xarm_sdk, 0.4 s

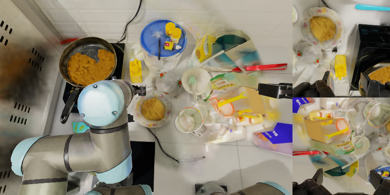R 375 -290 421, 49 0 -87, -1 100 -1, 87. L 404 136 299, 45 2 -89, -6 100 -1, 61. Camera 189 41 841, 32 4 -95, 5 -100 -3
right.set_servo_cartesian([374.7, -290.2, 421.3, -179.2, 29.2, -178.8])
right.set_gripper_position(846)
left.set_servo_cartesian([404.1, 135.6, 299.2, -179.6, 26.8, -176.7])
left.set_gripper_position(588)

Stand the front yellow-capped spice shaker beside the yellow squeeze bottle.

left.set_servo_cartesian([504.6, 64.5, 296.1, -179.5, 24.2, -170.7])
left.set_gripper_position(584)
